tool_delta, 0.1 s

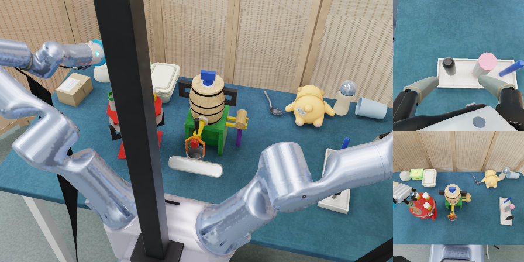R 497 841 708, -58 79 18, 31 1 95, 50, tips 3 64 133, 5 135 140, -7 87 84, -25 86 81, -44 91 80. L -205 744 938, 18 98 -7, 51 -3 86, 21, tips 0 71 135, 1 117 142, 11 83 87, 29 84 82, 48 90 80. Camera 1050, 0 72 69, 100 0 0

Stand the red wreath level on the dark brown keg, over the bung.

R500500500500500500506t500500500i500500500 L500500501501500501531t500490502i500509503
